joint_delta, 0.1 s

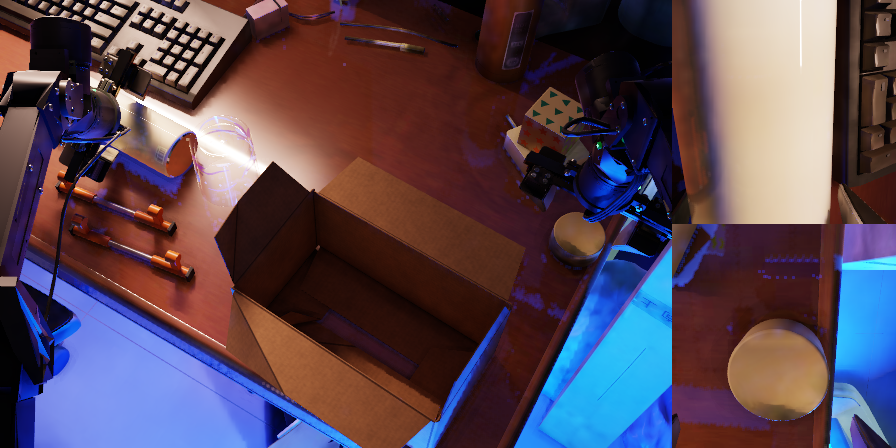R joints 7 133 125 -73 2 38, 486 -247 65, 14 0 -99, -51 -86 -7, 83. L joints 2 153 148 -51 8 -62, 639 301 43, 53 -11 -84, 73 -44 52, 74. Camera -5 6 874, 52 3 -86, 2 -100 -2

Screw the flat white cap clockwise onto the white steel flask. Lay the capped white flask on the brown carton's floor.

R517491474516551444501 L500505500490500500499
